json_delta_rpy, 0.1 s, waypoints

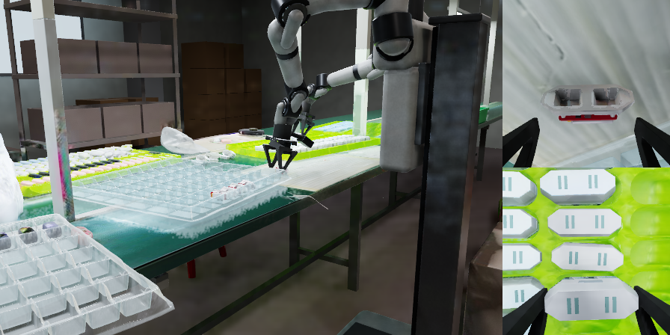R 548 -311 60, 7 34 -94, 98 -18 0, 65. L 330 155 23, 9 14 -99, -87 50 -1, 75. Camera -451 1287 304, 60 -77 -20, -79 -61 -1

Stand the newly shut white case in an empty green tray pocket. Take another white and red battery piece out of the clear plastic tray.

{"right": {"position": {"x": -1.0, "y": 0.7, "z": 0.4}, "rotation": {"roll": 0.0, "pitch": 0.1, "yaw": -0.3}, "grip": 0.61}, "left": {"position": {"x": -8.6, "y": -13.7, "z": 15.8}, "rotation": {"roll": 0.1, "pitch": -0.1, "yaw": -0.2}}}
